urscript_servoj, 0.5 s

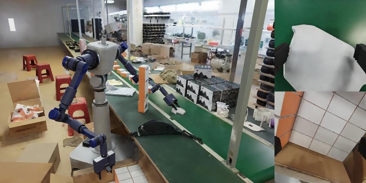R joints -93 56 110 -85 37 83 8, 345 -639 335, 1 -1 -100, -44 -90 0, 81. L joints 40 76 -26 -71 -4 42 -58, 664 219 507, 73 -21 -64, -21 -97 9, 70. Camera 933 -1609 1333, -33 88 -34, 94 35 0
servoj([-1.6207, 0.9691, 1.9171, -1.4891, 0.6448, 1.4481, 0.1327]) # right
rq_move(2) # right
servoj([0.7001, 1.3242, -0.4620, -1.2380, -0.0613, 0.7404, -1.0050]) # left
rq_move(37) # left

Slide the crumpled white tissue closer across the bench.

rq_move(0) # right
servoj([0.7799, 1.2131, -0.4963, -1.4396, -0.1117, 0.8727, -0.9954]) # left
rq_move(46) # left
